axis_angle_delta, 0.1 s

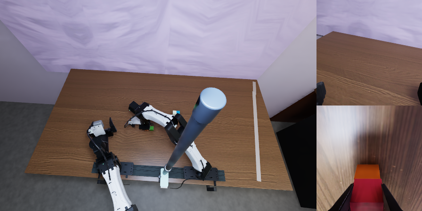R 271 102 43, 0 0 -100, 100 1 0, 25. L 223 336 206, 95 29 -11, 29 -95 7, 96. Camera -100 18 1009, 49 1 -87, 5 -100 2

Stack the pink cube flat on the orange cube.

right rotation: 0.12 0.99 0.00 0.1; gripper: 4.0
left position: 0.0 0.0 0.0; gripper: 9.6
